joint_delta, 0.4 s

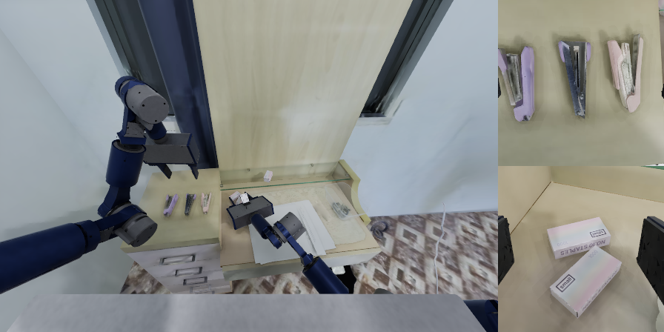R joints -81 101 51 -90 -23 43 22, 582 41 59, 82 37 -45, 41 -91 0, 66. L joints -141 -105 121 -101 -12 139 -42, 534 225 252, 24 -1 -97, -2 -100 0, 86. Torso joints 406. Base. Camera 117 0 657, 75 0 -66, 0 -100 0

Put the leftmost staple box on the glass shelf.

R514518513559484461513501 B500500500
